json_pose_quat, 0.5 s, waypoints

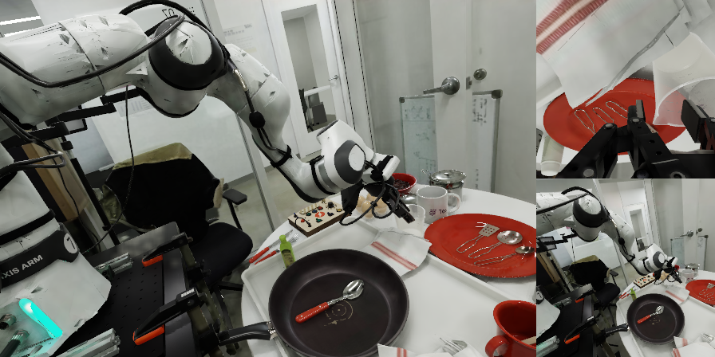R 773 17 100, 43 -22 -88, 58 81 8, 40. Camera 259 -473 548, 28 90 -34, 89 -38 -27
{"arm": {"position": [0.773, 0.017, 0.100], "rotation": [0.244, 0.307, 0.919, -0.038], "gripper": 0.040}}

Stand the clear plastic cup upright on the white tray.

{"arm": {"position": [0.786, 0.012, 0.072], "rotation": [0.241, 0.309, 0.919, -0.035]}}
